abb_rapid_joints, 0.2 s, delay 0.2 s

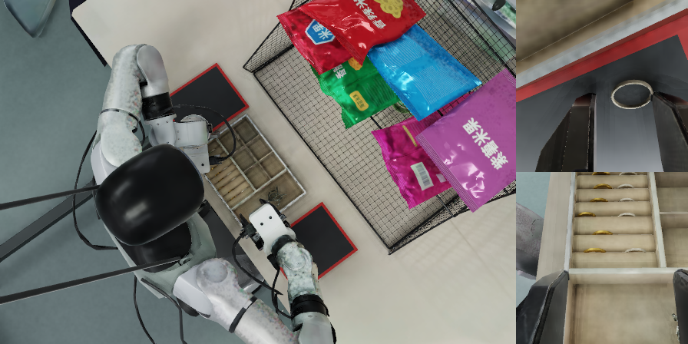R joints -72 -91 107 -33 48 -15 24, 153 -62 82, 2 83 -56, 100 -2 0, 45. L joints -75 59 -113 -54 40 81 -77, 169 164 17, 16 28 -94, -85 52 1, 23. Camera 74 -173 1220, 12 15 -98, 79 -61 0
T_ROB_R: MoveAbsJ [-71.8,-90.9,107.0,-32.8,48.5,-15.3,23.9], vmax, fine, tool0;
T_ROB_R: g_MoveTo 44.6;
T_ROB_L: MoveAbsJ [-75.4,58.7,-113.3,-54.2,40.3,80.6,-77.4], vmax, fine, tool0;
T_ROB_L: g_MoveTo 22.6;

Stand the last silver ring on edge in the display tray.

T_ROB_R: g_MoveTo 45.3;
T_ROB_L: MoveAbsJ [-75.8,59.0,-113.3,-54.4,39.9,79.8,-77.7], vmax, fine, tool0;
T_ROB_L: g_MoveTo 26.1;
